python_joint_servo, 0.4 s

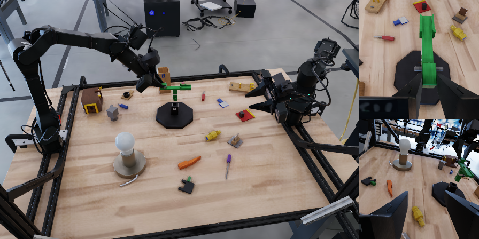R joints 46 24 18 -16 47 5, -54 -234 198, 8 96 -25, 98 -2 22, 42. L joints 28 95 70 -27 25 28, 134 49 166, -12 -69 -71, -99 16 0, 16. Camera -659 95 726, 72 -11 -69, -15 -99 0
right.servo_j([0.809, 0.427, 0.312, -0.283, 0.827, 0.089])
right.gripper.move(0.042)
left.servo_j([0.490, 1.654, 1.227, -0.465, 0.442, 0.487])
left.gripper.move(0.016)

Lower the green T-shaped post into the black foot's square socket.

left.servo_j([0.494, 1.664, 1.196, -0.437, 0.439, 0.494])
left.gripper.move(0.000)
